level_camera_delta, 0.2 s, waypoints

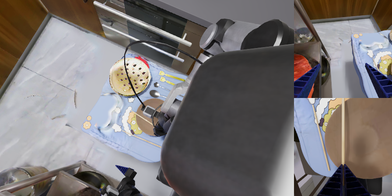R 59 1025 47, -25 96 -14, 50 25 83, 5. L -147 888 -154, -66 60 45, 55 -1 83, 103. Camera 1093, 0 98 18, 100 0 0

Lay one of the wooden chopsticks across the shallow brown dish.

R500500498499500500495
